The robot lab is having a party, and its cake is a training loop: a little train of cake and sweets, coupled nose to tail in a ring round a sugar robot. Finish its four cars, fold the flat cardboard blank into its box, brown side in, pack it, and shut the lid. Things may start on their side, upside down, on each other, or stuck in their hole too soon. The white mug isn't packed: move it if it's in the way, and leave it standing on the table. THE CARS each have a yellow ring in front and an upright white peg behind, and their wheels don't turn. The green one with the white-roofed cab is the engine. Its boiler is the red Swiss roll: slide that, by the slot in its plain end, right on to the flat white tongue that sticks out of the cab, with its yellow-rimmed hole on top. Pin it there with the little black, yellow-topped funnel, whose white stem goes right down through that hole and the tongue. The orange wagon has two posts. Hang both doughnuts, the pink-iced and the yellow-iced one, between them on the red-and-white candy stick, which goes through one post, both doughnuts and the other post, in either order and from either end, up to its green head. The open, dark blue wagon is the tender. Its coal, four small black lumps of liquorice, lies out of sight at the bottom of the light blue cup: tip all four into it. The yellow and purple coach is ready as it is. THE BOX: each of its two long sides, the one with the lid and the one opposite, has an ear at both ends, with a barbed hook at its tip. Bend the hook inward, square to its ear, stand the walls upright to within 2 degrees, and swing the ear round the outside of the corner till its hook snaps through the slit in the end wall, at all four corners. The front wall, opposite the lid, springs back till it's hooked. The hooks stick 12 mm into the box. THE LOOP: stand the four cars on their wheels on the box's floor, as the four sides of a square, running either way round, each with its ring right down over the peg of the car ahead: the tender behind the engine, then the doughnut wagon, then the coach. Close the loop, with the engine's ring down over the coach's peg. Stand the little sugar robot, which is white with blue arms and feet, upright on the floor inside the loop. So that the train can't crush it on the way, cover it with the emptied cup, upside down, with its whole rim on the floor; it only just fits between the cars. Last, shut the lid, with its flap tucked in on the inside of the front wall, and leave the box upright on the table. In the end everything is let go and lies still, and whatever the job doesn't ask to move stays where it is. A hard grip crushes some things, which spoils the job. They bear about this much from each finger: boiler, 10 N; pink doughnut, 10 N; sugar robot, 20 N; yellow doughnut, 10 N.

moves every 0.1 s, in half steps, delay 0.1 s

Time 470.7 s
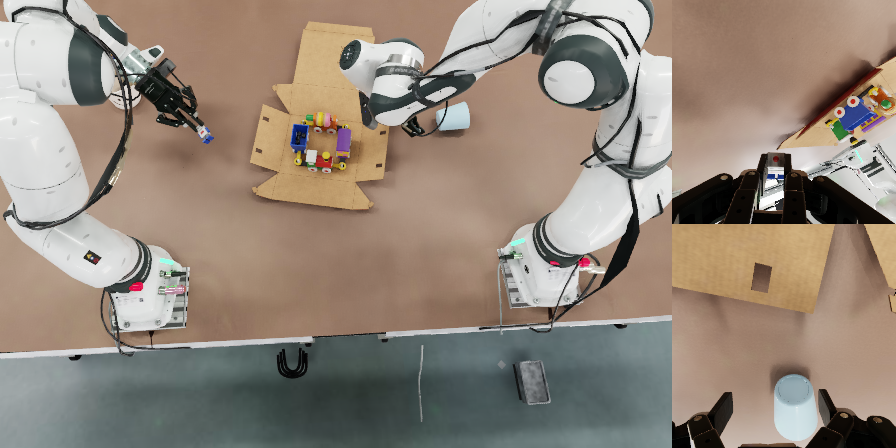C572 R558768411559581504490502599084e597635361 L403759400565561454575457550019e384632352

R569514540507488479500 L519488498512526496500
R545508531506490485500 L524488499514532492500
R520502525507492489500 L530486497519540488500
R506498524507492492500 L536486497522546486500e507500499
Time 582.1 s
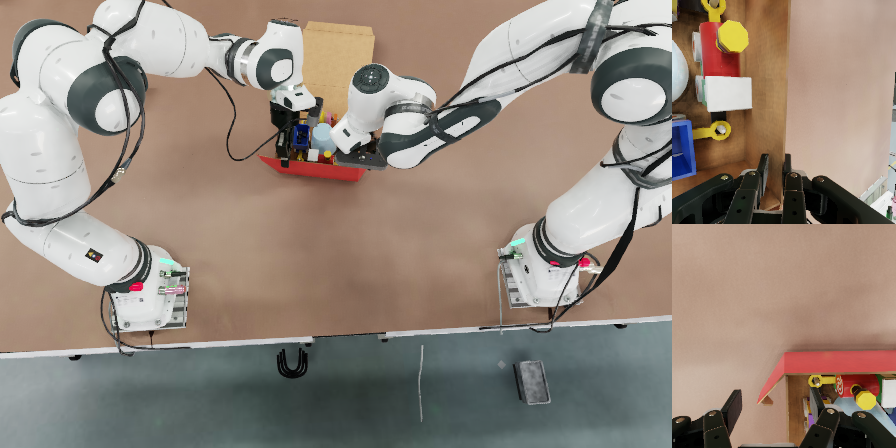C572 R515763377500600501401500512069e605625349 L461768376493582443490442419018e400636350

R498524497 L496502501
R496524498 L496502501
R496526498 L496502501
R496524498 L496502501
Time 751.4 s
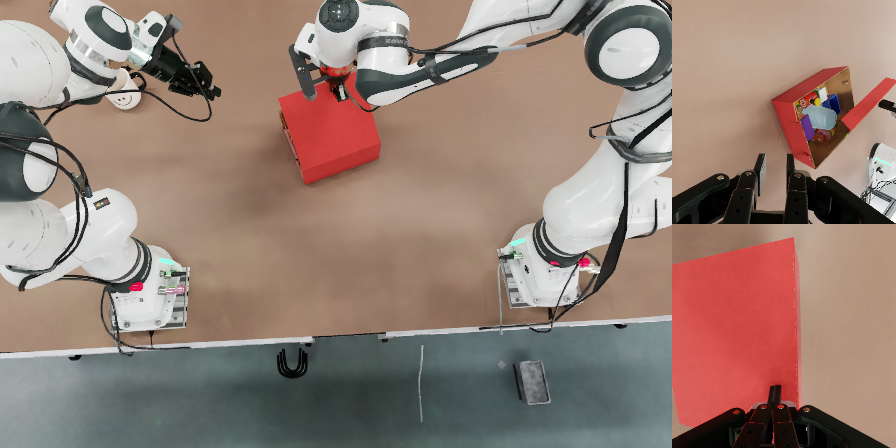C572 R495736415496597525466475591000e608636368 L421732407562578496578437495024e382616308

R471598518455496494500
R473600514456496496500
R475582504463496498500
R479578499468498502500
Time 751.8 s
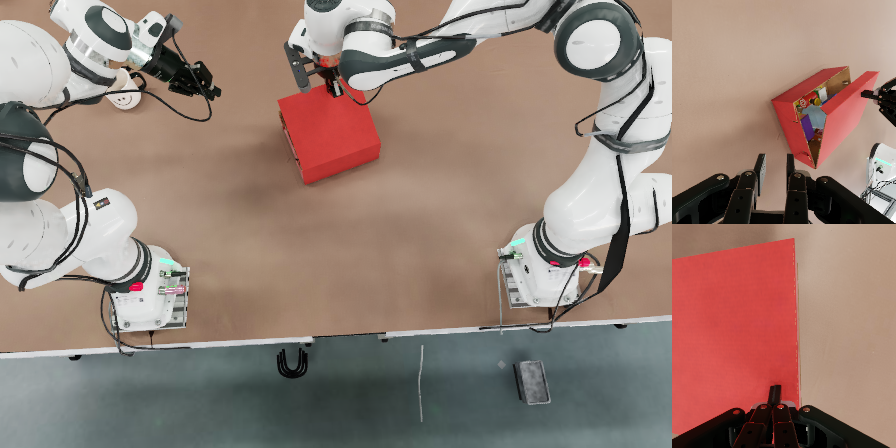C572 R493745420501599513465489593000e603646376 L421732407562578496578437495024e382616308

R481576495474498502500
R484574492477496503500
R485574491480496503500
R486568488480496503500
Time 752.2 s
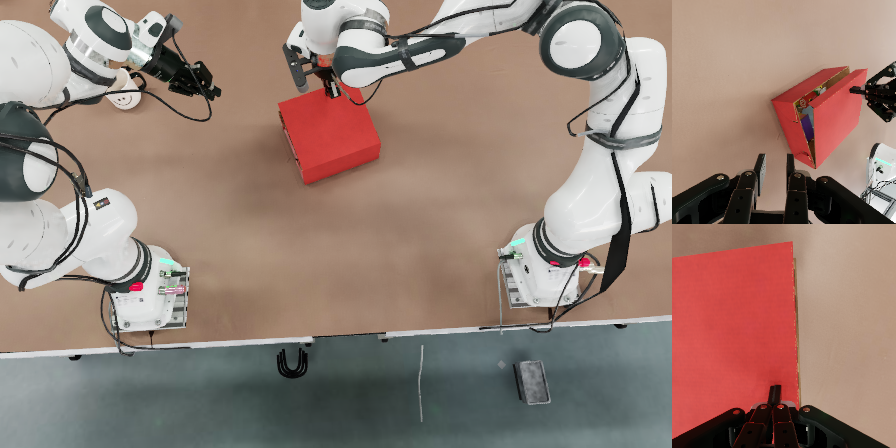C572 R492750422502600508466493594000e600651379 L421732407562578496578437495024e382616308

R486566488480496503500
R487564487481496505500
R487558487482494503500
R489558486484494505500
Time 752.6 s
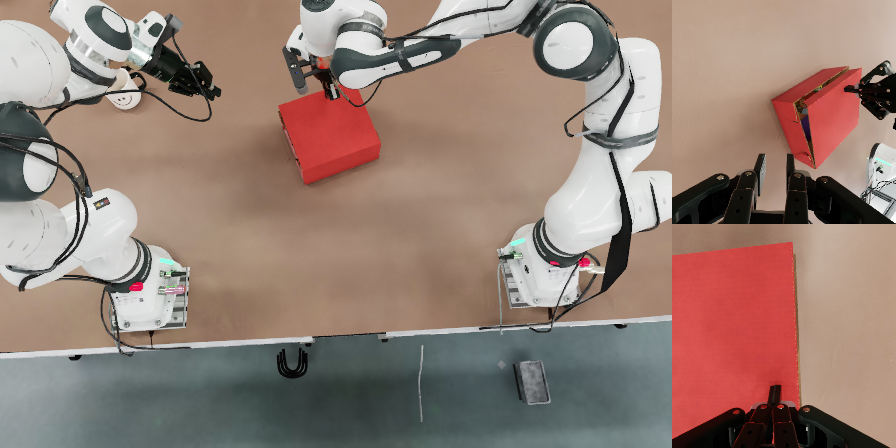C572 R492754423503600507466494594000e599653380 L421732407562578496578437495024e382616308

R489560486484494505500
R489562486484496505500
R489566486484496505500
R489562486484496505500
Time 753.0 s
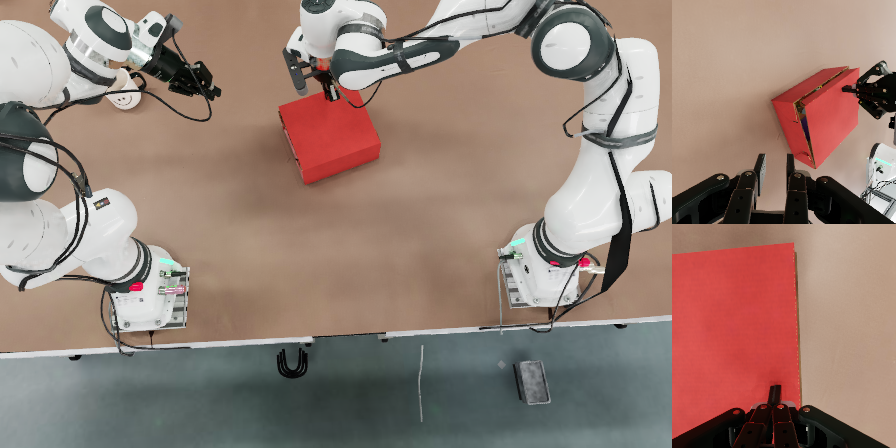C572 R492756422503600507466495594000e599654381 L421732407562578496578437495024e382616308

R489558486484496505500
R487552487484496505500
R487548487485496504500
R487548487486494505500
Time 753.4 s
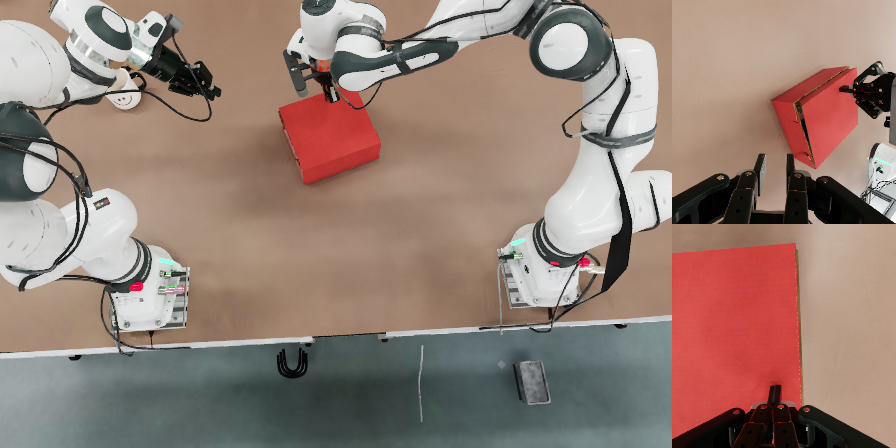C572 R492757422503600506466495594000e598655381 L421732407562578496578437495024e382616308

R487548487486494505500
R489544489486496505500
R491536489488498504500
R494522489490500503500
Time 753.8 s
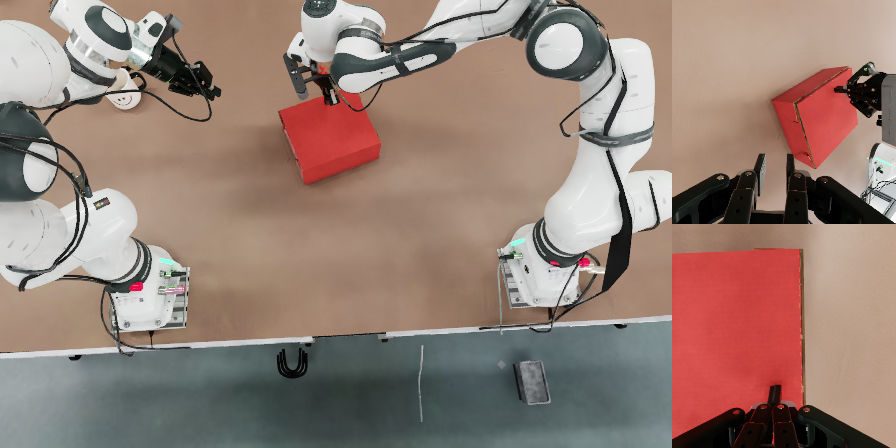C572 R491761422502600504464497593000e598657382 L421732407562578496578437495024e382616308

R500500500500500500500
R500500500
hold
hold
R502470499500500500540 L501500502500500500540
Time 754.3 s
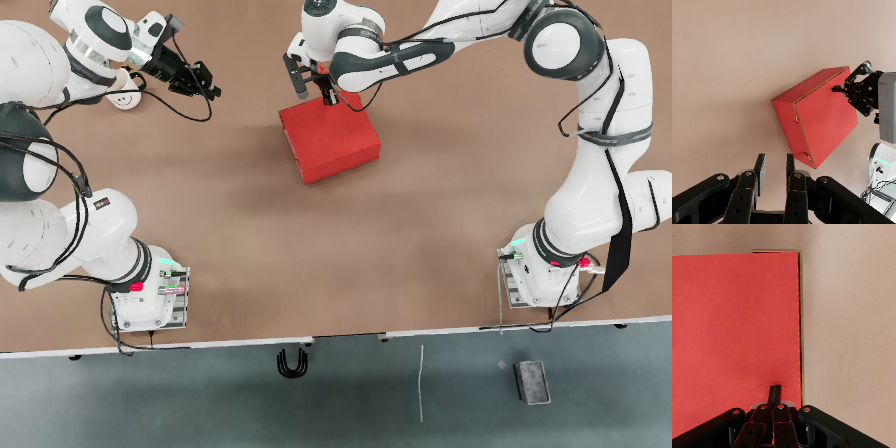C572 R490762422501600502464498593000e598658383 L421732407562578496578437495024e382616308

R503440500500500500540 L501500502500500500540
R503440500500500500540 L503500500500500500540
R532430505496498505540 L503500500500500500540
R565428508493498511540 L503500500500500500536
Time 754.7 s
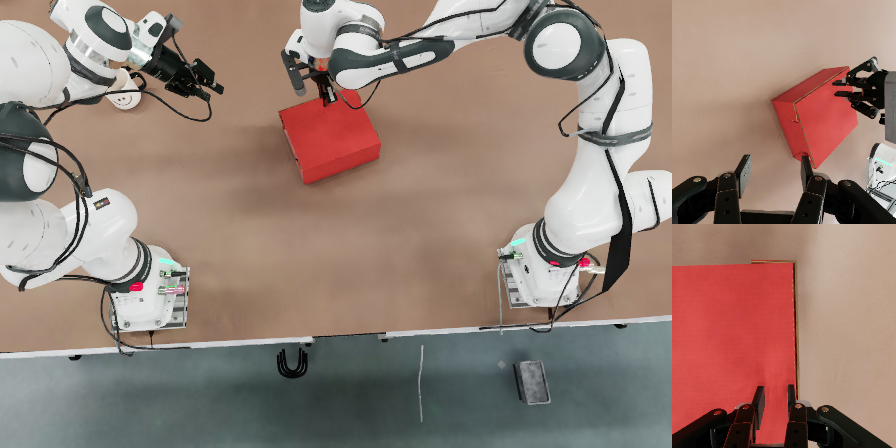C572 R488759423499600502464498593032e599657383 L421732407562578496578437495059e382616308

R588428513493496513540 L503500500500500500523
R612434514492496516538 L503500500500500500510
R623444508492494519525
R627452500492494519513
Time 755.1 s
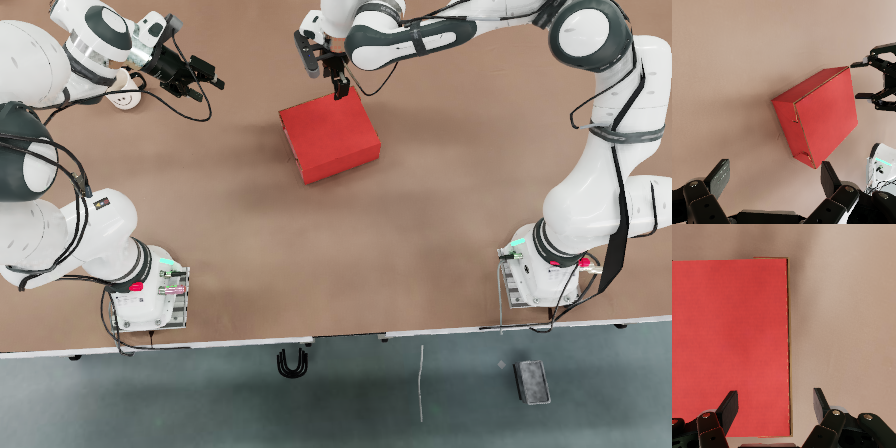C572 R495751427489599496463500593082e609654385 L421732407562578496578437495089e382616308

R604464490495496514500
R603468489495496514500
R600468486494494515500
R607466488492494516500
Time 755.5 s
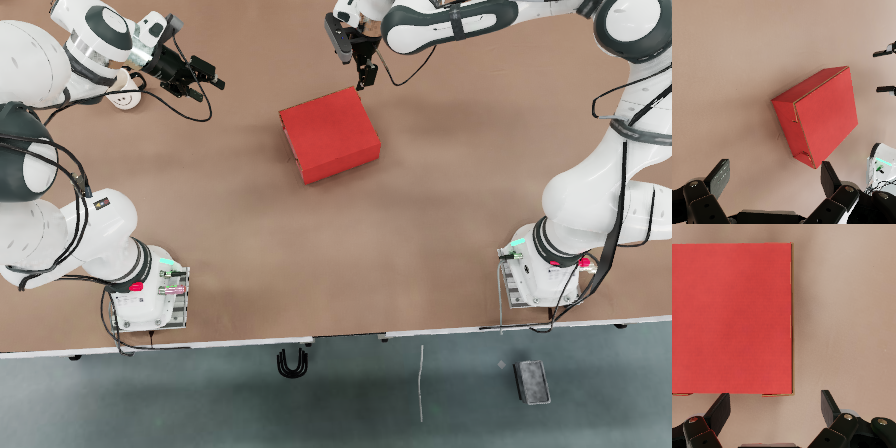C572 R508747431478597490461500592088e626649385 L421732407562578496578437494089e382616308

R594470488494496512500
R597470491494496512500
R594472488494494515500
R599470487491494517500
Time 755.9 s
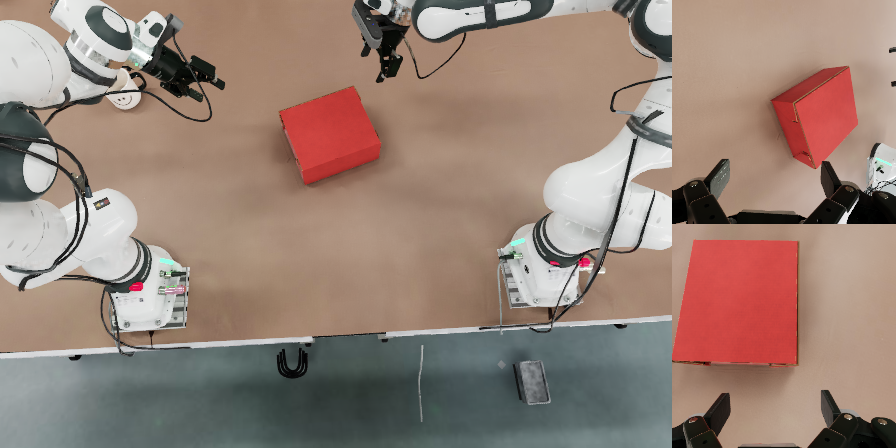C572 R521743434469594485459500591088e640647384 L421732407562578496578437494089e382616308

R581476483491494515500
R579478484491494517500
R577478481488494520500
R579476482486492524500
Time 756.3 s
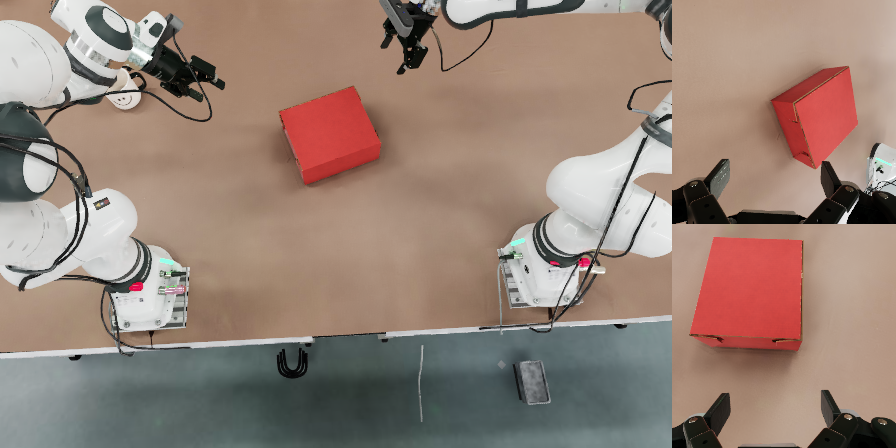C572 R533739437461591482457499590088e653647381 L421732407562578496578437494089e382616308

R570478479488494520500
R564478475486494518500
R554478471487492515500
R544480468487492513500
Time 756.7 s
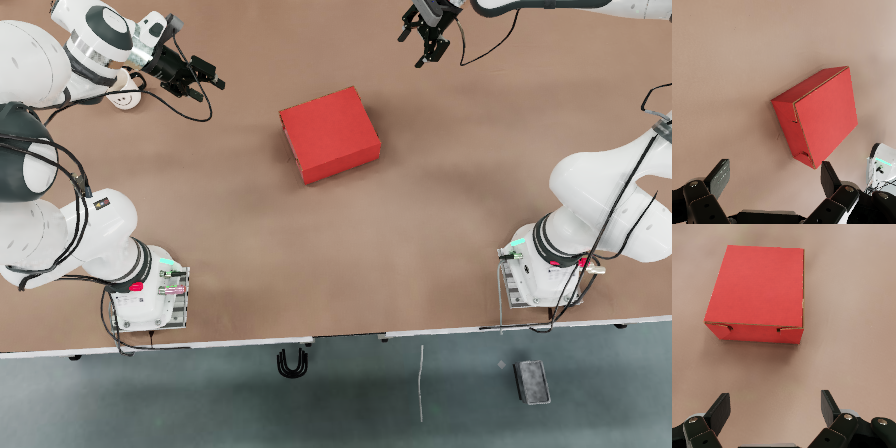C572 R544737440452585478456498590088e664651379 L421732407562578496578437494089e382616308

R538480468490492510500
R531482468491494507500
R528482468492494506500
R525484468494494505500
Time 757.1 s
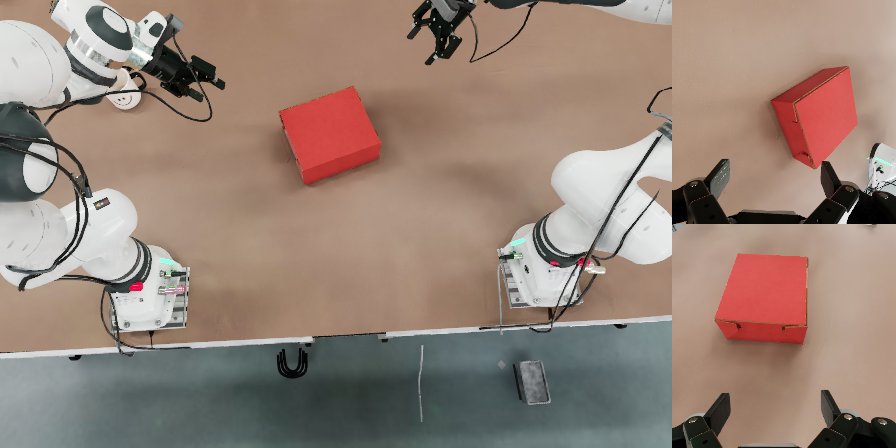C572 R549735441448582475454498589088e670655378 L421732407562578496578437494089e382616308

R524484469494494505500
R524484469492494503500
R524484469492494503500
R520484470492494503500
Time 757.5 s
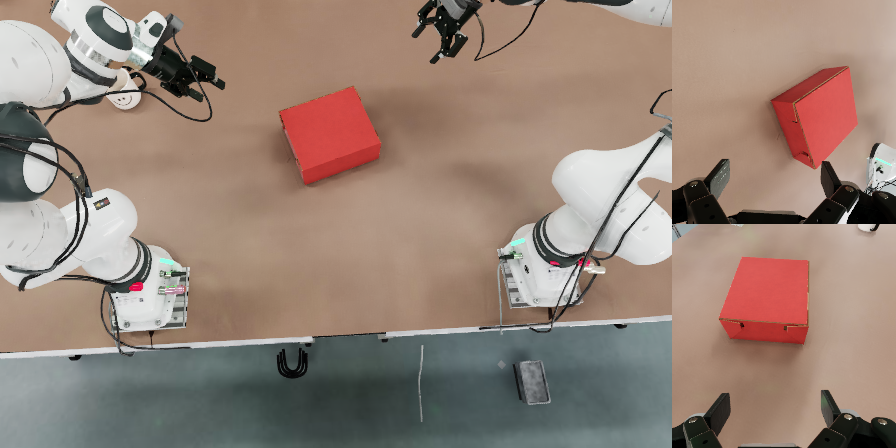C572 R552735441446580474454498589088e673656377 L421732407562578496578437494089e382616308

R514486469494496502500
R510486470496496501500
R507488469494496499500
R505488468494496499500
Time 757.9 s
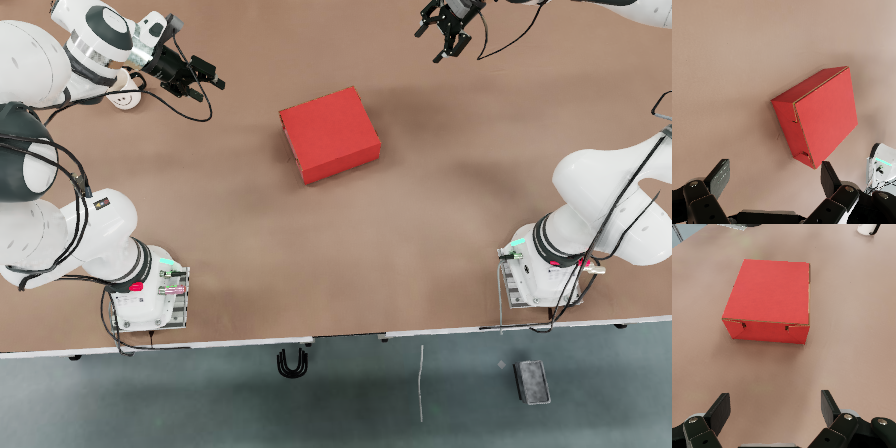C572 R554734441444578473454498589088e674657377 L421732407562578496578437494089e382616308

R505488468496496498500
R505490474
R507496479
R506502485
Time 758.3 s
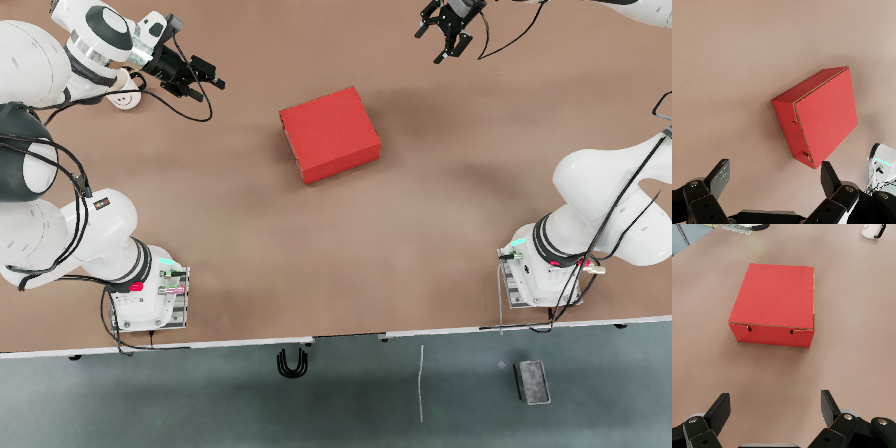C572 R553732439445578470452499588088e675657376 L421732407562578496578437495089e382616308

R507504492
R503504498
hold
hold
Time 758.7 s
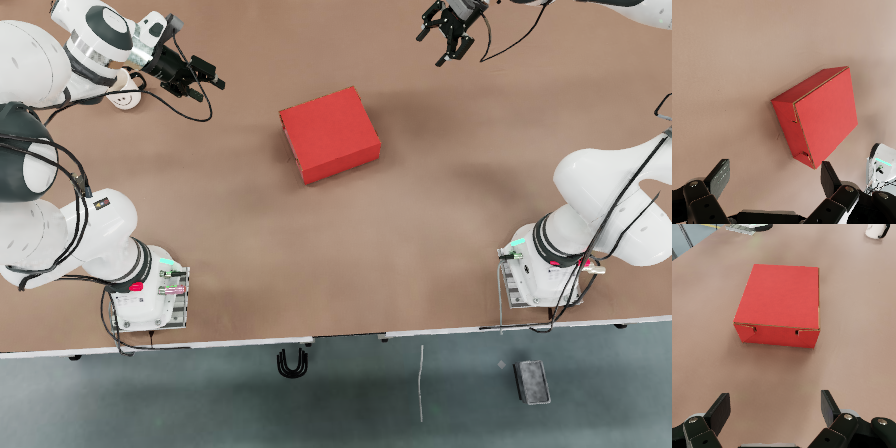C572 R554733437445578469452500588088e676656375 L421732407562578496578437495089e382616308

R498500504
R498500504
R498500504
R499502506
R501502504
R501502504
R501502504
R481510482506502495460 L516506508502510503460
R464518460513506490460 L534514514504520505460
R448528436516508485460 L549520520505528506460
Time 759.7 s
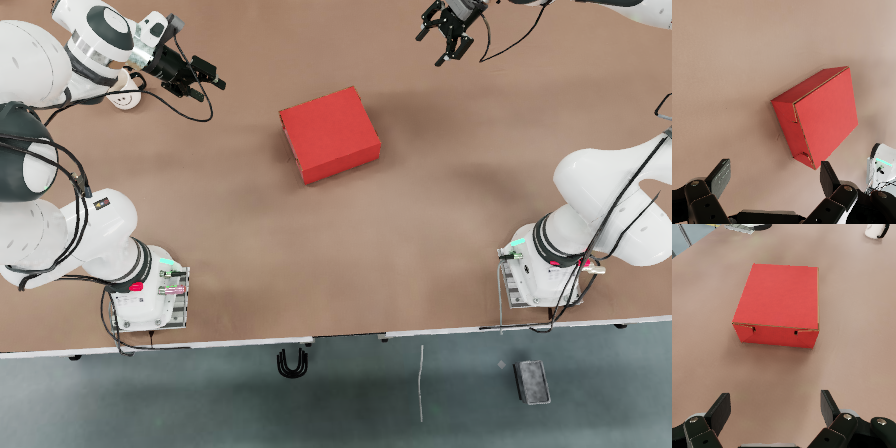C572 R553733437445578471452499588080e675655375 L422732408562578496578438493079e381616309

R461526444513506485460 L538518519504526505460
R466530443518506481460 L538520523504528505460
R467530447521506481460 L540522525503530508460
R459532441524508479464 L546526527505534509466
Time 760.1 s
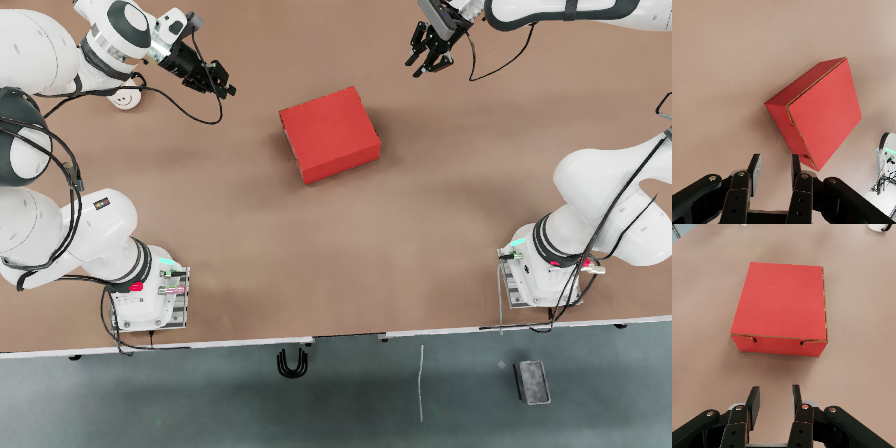C572 R545736427448582476455497589028e671649372 L429734410559580491578440483026e378616316

R469526453519504482479 L539520521503528508483
R466526450521504481492 L544520521504528505493
R463524453524506482500 L544522521503530508500
R454524444527508482500 L550524525505532509500
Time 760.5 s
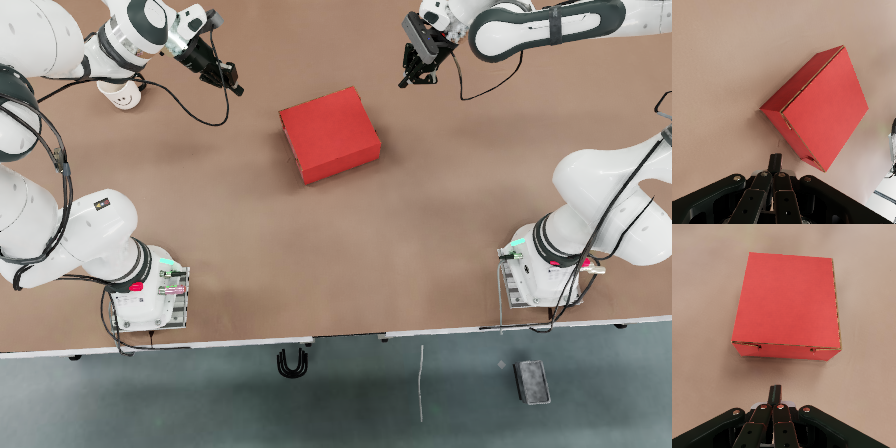C572 R539740418453587484457494590000e664641369 L435737413555582485577444471001e373618326

R464520457522506486500 L542518521502526506500
R462520454522504483500 L547520524504526505500
R460520455525506483500 L545524526503528508500
R450522448527506482500 L551526526505532509500
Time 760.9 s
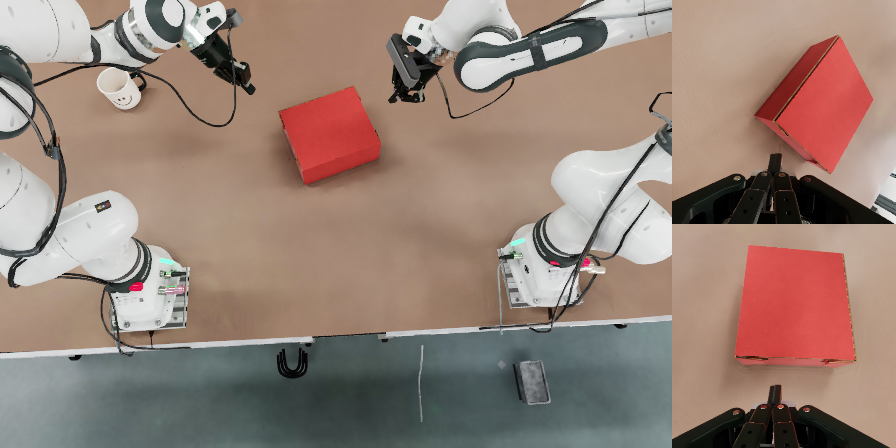C572 R532743409459591492460490591000e654633365 L442740416550584480574447460001e369621335

R460516458522504486500 L543520523503526508500
R458518456523504484500 L542522525503526508500e505534565
R455518459526506485500 L539526528505528509500e512538564
R448520449526506485500 L543530530506532511500
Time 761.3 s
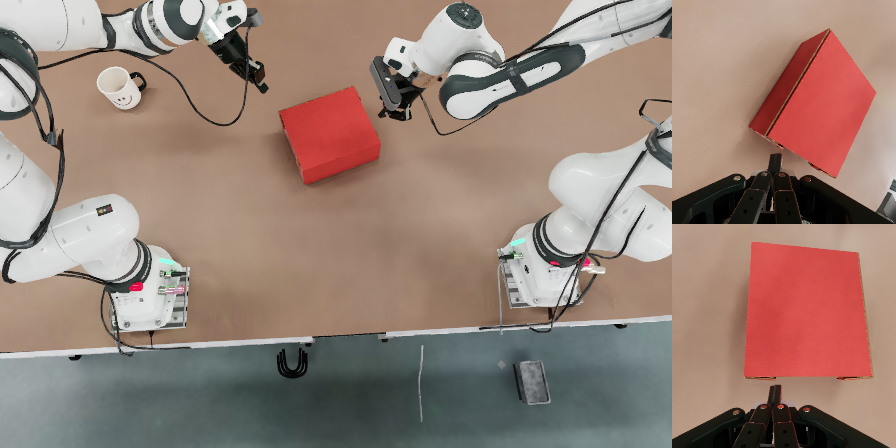C572 R526746400465594500462486591000e641626359 L450743418545586476570449449001e368625345

R458516462523504487500 L534522521503526510500
R455516462525504486500 L537522522503528510500
R451516460526504488500 L536524523503530510500
R444518450526506488500 L539526528504534512500
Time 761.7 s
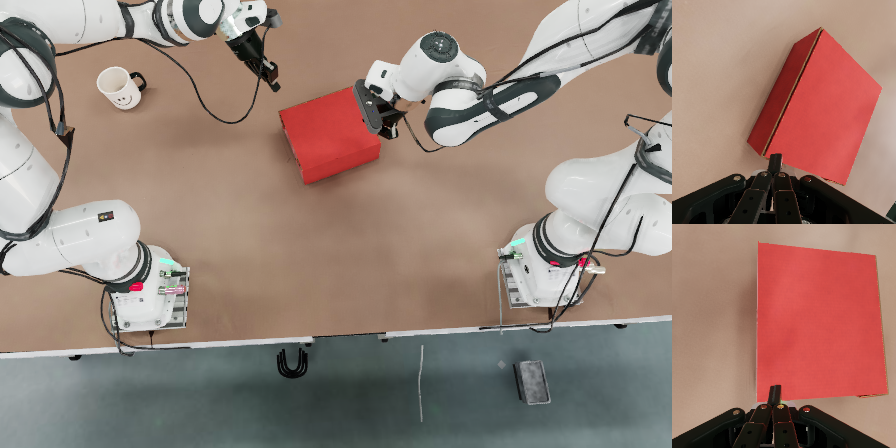C572 R520750392473596509464481591000e626621351 L457746421539588473564453439001e370631352

R452510461523502490500 L530520522503526510500
R448506459523502490500 L534522524503526510500
R447508458521504488500 L534526527504530512500
R444520447522506486500 L539526531507534515500
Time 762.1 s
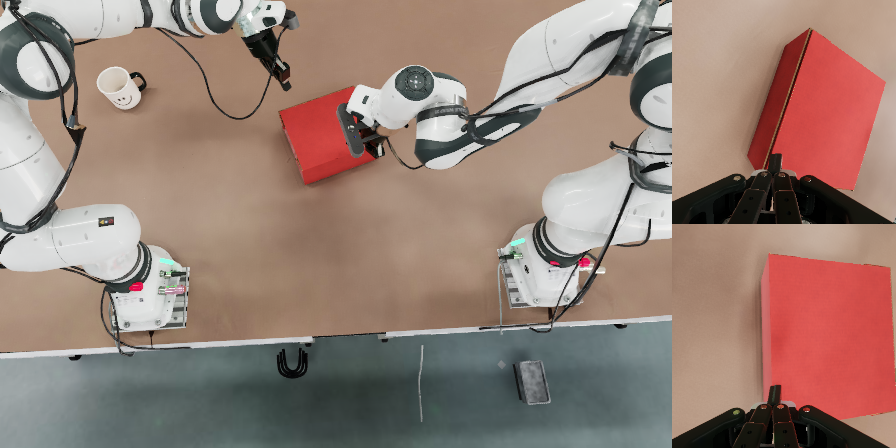C572 R513752384478596520465474590000e615620343 L464749424534589471557456431001e373637359

R455520459516504488500 L531522527504526512500
R453538463513502487500 L545526531505532514500
R457558470509502488500 L547530534507536515500
R461566479504502489500 L540526535507534515500
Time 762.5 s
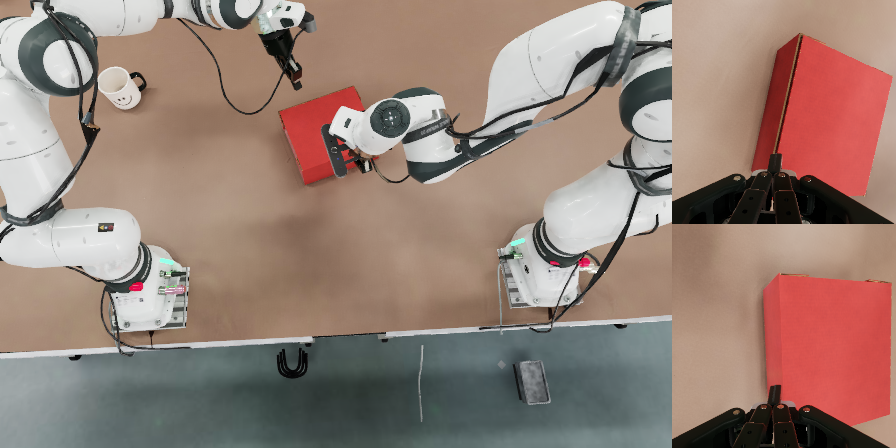C572 R507752377484594531467465588000e609621341 L471752427526591469549460422001e379643365

R467576487498500491500 L539534531506530511500
R474578500495498494500 L528540526506528511500
R481576508496498495500 L518542524505524509500
R486570508 L510536520505522509500
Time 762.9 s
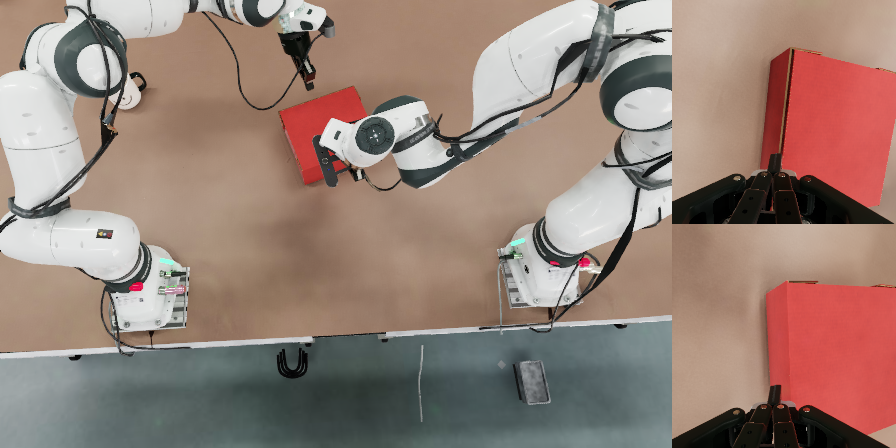C572 R503758375487593533467464587000e605624346 L478756429519593468540463416001e386652370

R487556503 L502530516503516508500
R489544499 L496524511505514506500
R489536496 L489520509505512506500
R490532497 L486518508505510506500
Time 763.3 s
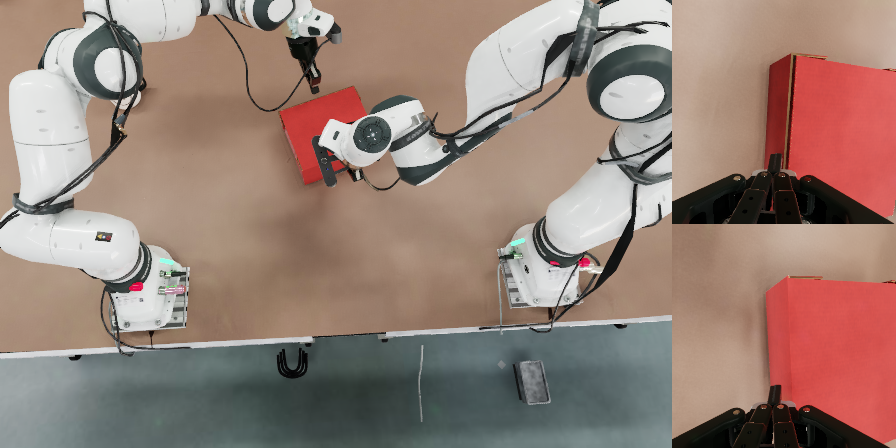C572 R503761376487594532467466588000e603627351 L481761430517593467537463415001e390657372

R492532496 L486518508506510508500
R493532498 L489520509506508508500
R492532496 L491518507506508505500
R494528495 L492514509506508505500
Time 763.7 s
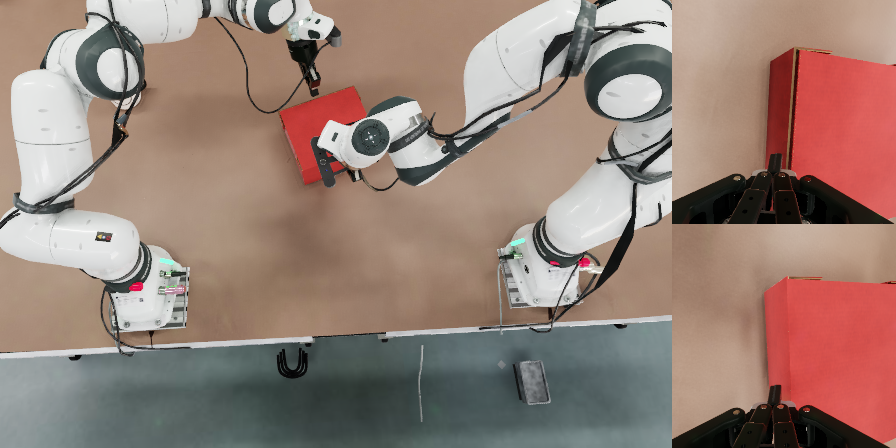C572 R502762376487594533467465588000e603627351 L481763429516593466537463415001e390658373

R496522495 L492510509506508505500
R499512496 L490506510506508505500
R502504499 L490504510508508507500
R503496500 L490504510508508507500
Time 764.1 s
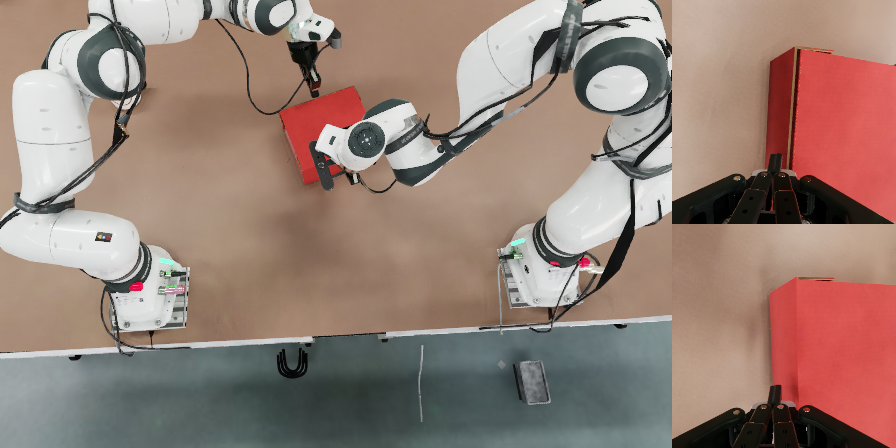C572 R501766376488594531466467588000e601630355 L481765429516593466537463415001e390658373

R503492500 L492502509506508505500
R503492500 L495500506504506502500
R503492500 L495498504
R503492500 L494498502
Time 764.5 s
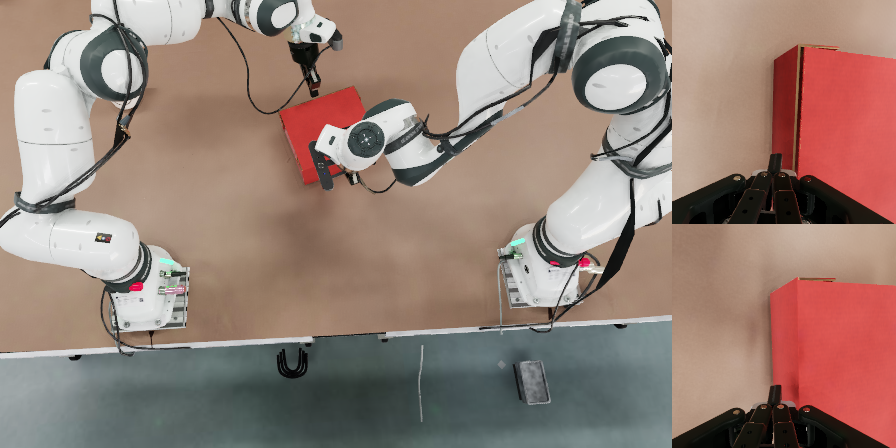C572 R501766376488594531466467588000e600630356 L480765430513594468534466413001e391658373

R503492500 L496498501
R503492500 L496498498
R503492500 L498498497
R504494502 L498498497
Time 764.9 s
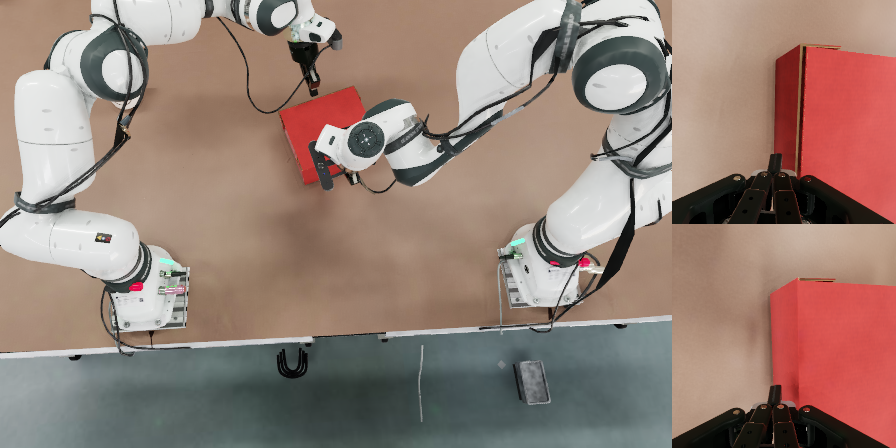C572 R501766376488594531466467588000e600630355 L480766431513594469534466412001e391658373

R506494501 L498498497
R506498501 L498498497
R507500499 L498498497
R508502497 L498498497
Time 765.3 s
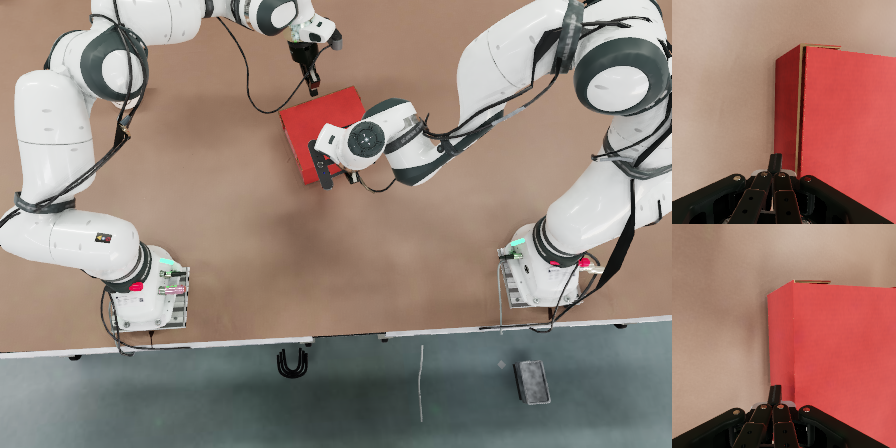C572 R501765376488594532466466587000e601630355 L480766431513594469534466412001e391658373

R508502497 L498498497
R506502498 L499496498
hold
hold
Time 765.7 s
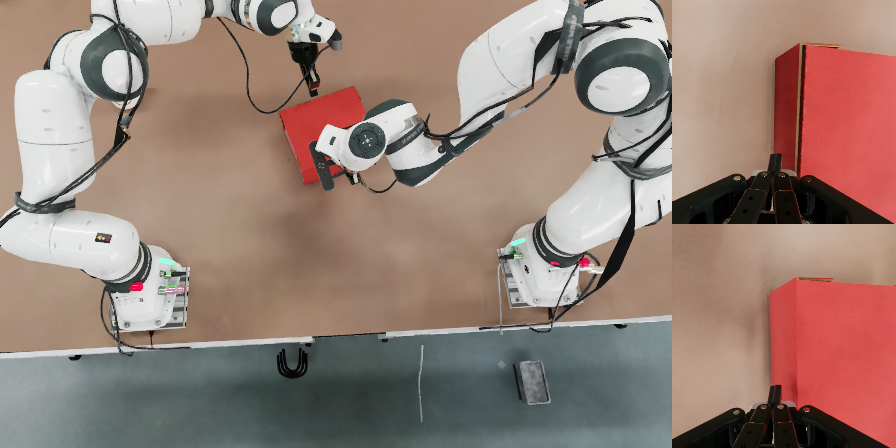C572 R502765376488594532465466587000e601630354 L480766430513594469534466412001e391658373

hold
hold
hold
hold
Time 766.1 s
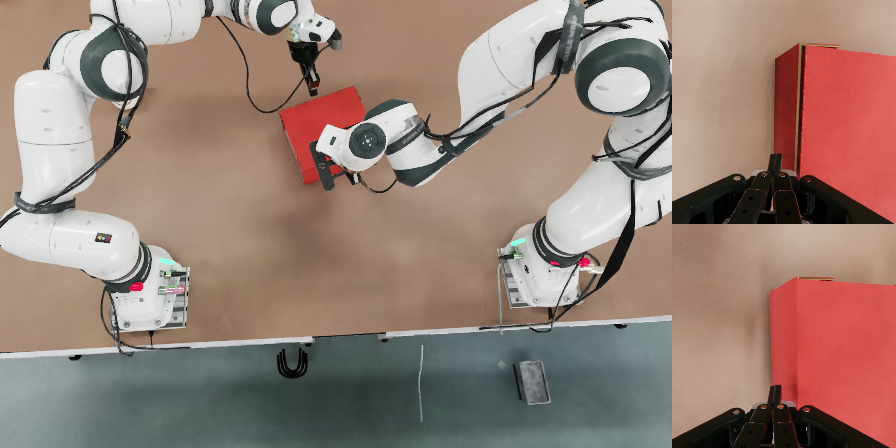C572 R502765376488594532465466587000e601629354 L480765431513594469534466412001e391658373

hold
R498500504 L503502490
R496500508 L505502486
R496500508 L505502486
R493500511 L507500482
R491500512 L507500479
R488500514 L507500479
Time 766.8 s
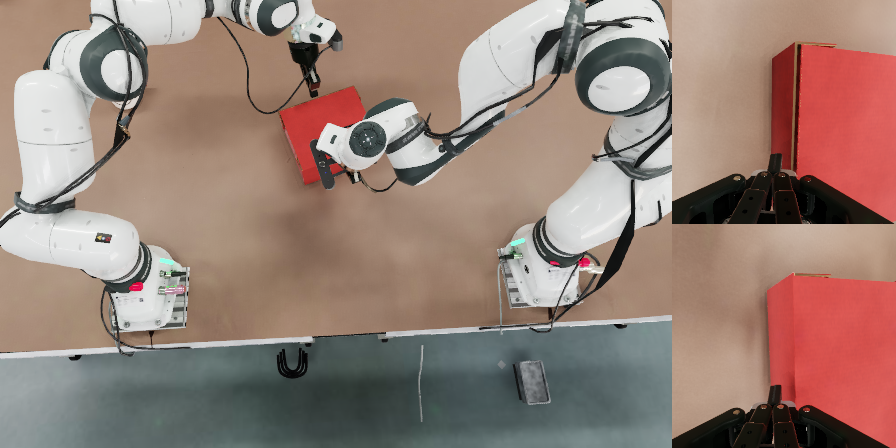C572 R502765377488594532466466588000e601629355 L480765429513594468533466412001e391658372

R485500517 L508500481
R485500514 L508500484
R486502511 L508502481
R487504510 L509502483
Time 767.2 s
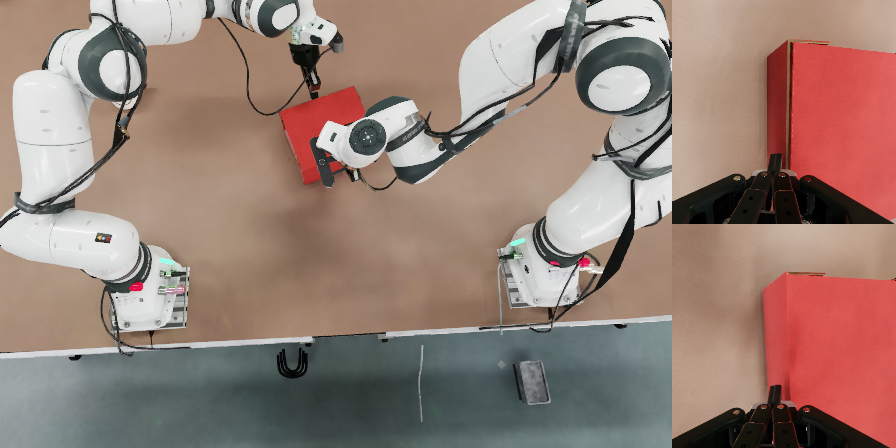C572 R502765378488594533467465588000e601629355 L480765428512594468533466412001e391657372

R488504507 L508502484
R488504507 L508504484
R488504507 L507504487
R489506506 L507504487
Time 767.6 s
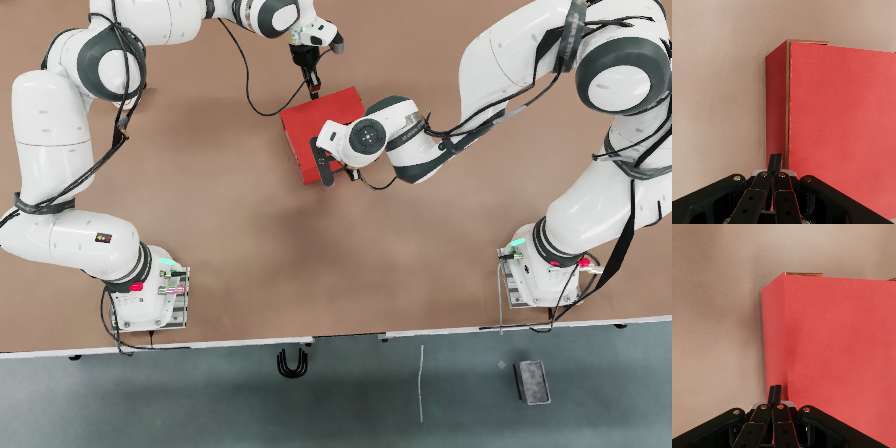C572 R502765378488594533467465588000e601629355 L480765428512594468532466412001e391657372

R489506506 L507504487
R489506506 L507504487
R489506506 L507504487
R489506506 L507504487
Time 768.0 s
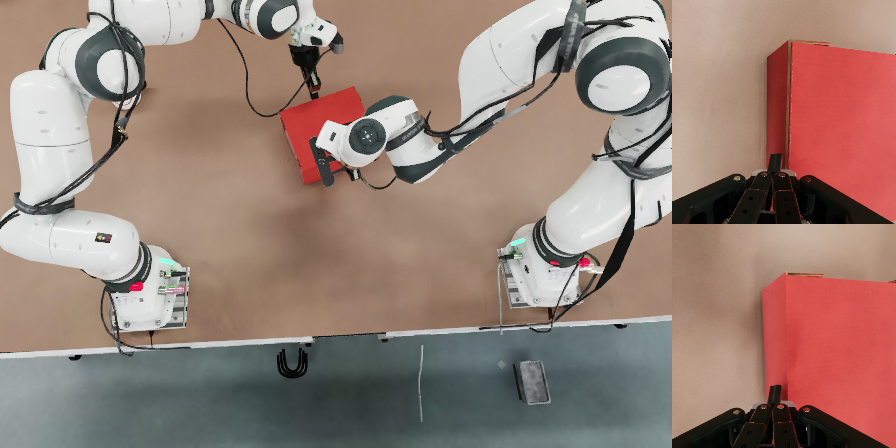C572 R502765378488594533465465587000e601630355 L480765428512594469534467412001e391656371

R492504506 L507504487
R493502508 L507504487
R495500506 L507504487
R496500508 L507504487
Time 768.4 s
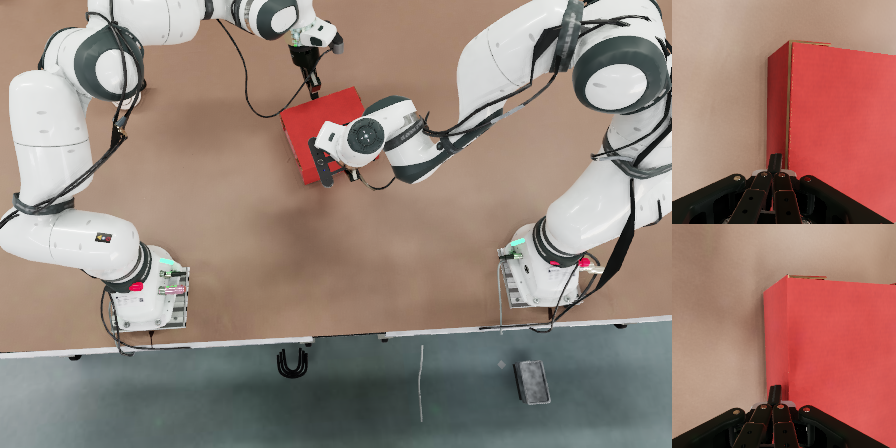C572 R501766378488594532465466587000e601630355 L480765427513595470534467412000e391656371

R496500508 L507504487
R496498508 L507504487
R496498508 L507504487
R496498508 L507504487
R496498508 L507504487
R496498508 L507504487
R498498507 L505504491
R500498503 L505504494
R502498499 L503504498
R502498493 L503504500
R508486481 L501504504
R513472467 L499504508
R516444462 L495494519
R519416460 L490484530
R528410468 L489480534
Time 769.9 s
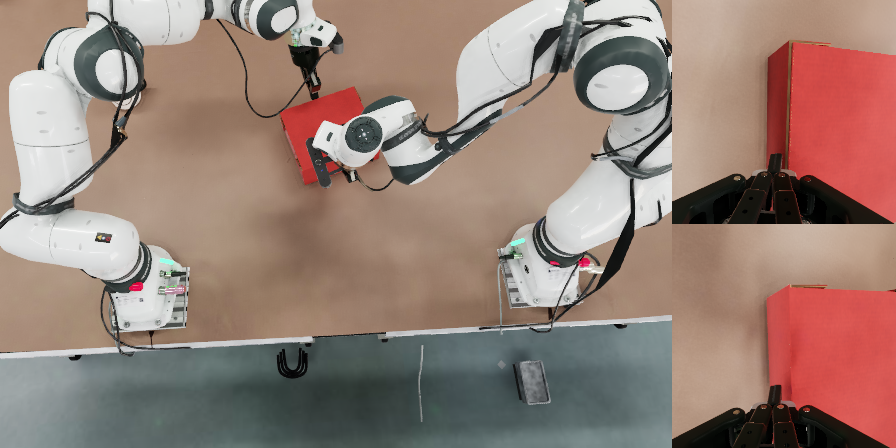C572 R499763375487595529466468588000e601629354 L480765427512595470534467412001e391656371

R539398472507500499500 L487444543
R552394470508502497500 L490410549
R554424476509502495500 L491404547
R556458487514502495500 L490412543
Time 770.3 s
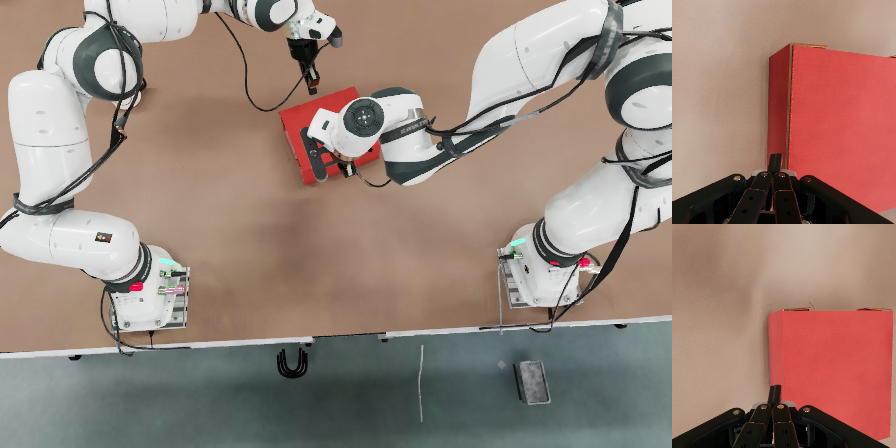C572 R497747372485595526465470589000e607623345 L479759429512594468535466413001e390655371

R555494493512502493500 L488432537
R551512491508502494500 L489450531
R544516491504502495500 L489462529
R538514491 L491466527
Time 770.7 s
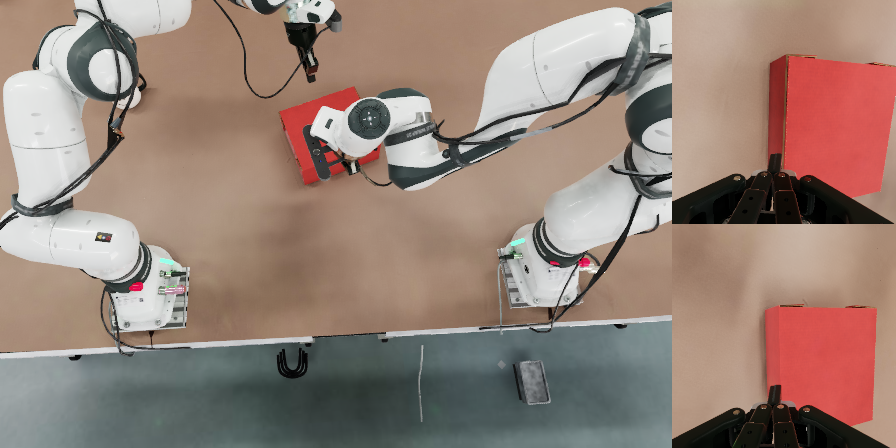C572 R499742371486594530465466587000e609620336 L479750431512594469535467412001e390653370

R531508494 L491466527
R521502494 L491464527
R510496497 L489462529
R502494499 L491468527
